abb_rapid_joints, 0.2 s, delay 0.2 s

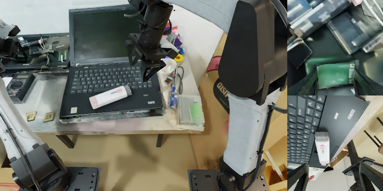R joints 32 113 105 -82 -20 93, 284 19 174, -18 28 -94, -87 -49 2, 74. L joints 39 150 136 -64 21 45, 467 526 47, 38 -16 -91, -17 -98 10, 52. Camera -85 -3 570, 57 1 -82, 2 -100 0
T_ROB_R: MoveAbsJ [32.4,113.2,105.0,-82.2,-19.6,93.2], vmax, fine, tool0;
T_ROB_R: g_MoveTo 74.2;
T_ROB_L: MoveAbsJ [38.6,149.8,136.5,-64.4,21.3,44.8], vmax, fine, tool0;
T_ROB_L: g_MoveTo 52.2;

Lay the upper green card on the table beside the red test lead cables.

T_ROB_R: g_MoveTo 73.9;
T_ROB_L: MoveAbsJ [38.5,145.4,134.9,-64.4,19.1,44.9], vmax, fine, tool0;
T_ROB_L: g_MoveTo 48.0;
